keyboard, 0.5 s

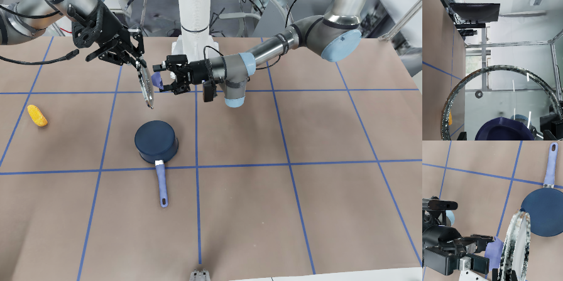R -182 425 433, 37 92 9, -89 39 -23, 16. L -152 495 440, -97 1 -25, -1 -100 0, 88. Camera 808, 4 91 42, 100 -4 0

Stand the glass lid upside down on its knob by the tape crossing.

R> a15 f5 s2 x16 L> d59 w12 i1 l3 x1
